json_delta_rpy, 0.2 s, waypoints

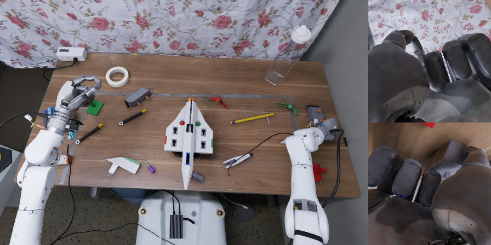R 612 -623 17, 51 -4 -86, 9 100 1, 47, tips -42 -140 234, -41 -199 237, -13 -144 135, 8 -147 132, 28 -154 129. L 575 287 350, 35 -94 2, 91 33 -25, 0, tips -50 162 218, -53 167 220, -25 147 126, -5 154 128, 13 161 121. Camera 149 4 947, 43 0 -90, 2 -100 1

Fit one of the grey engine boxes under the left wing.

{"right": {"position": {"x": 0.5, "y": -1.9, "z": 8.4}, "rotation": {"roll": -0.4, "pitch": -0.1, "yaw": 0.3}, "grip": 0.00, "thumb": {"thumb_x": -0.1, "thumb_y": 0.2, "thumb_z": 0.0}, "index": {"index_x": 0.1, "index_y": 0.4, "index_z": 0.0}}, "left": {"position": {"x": 0.2, "y": -0.5, "z": -0.7}, "rotation": {"roll": 0.1, "pitch": 0.0, "yaw": 0.0}, "thumb": {"thumb_x": -0.5, "thumb_y": -0.8, "thumb_z": 0.4}, "index": {"index_x": 0.2, "index_y": -0.5, "index_z": -0.3}}}
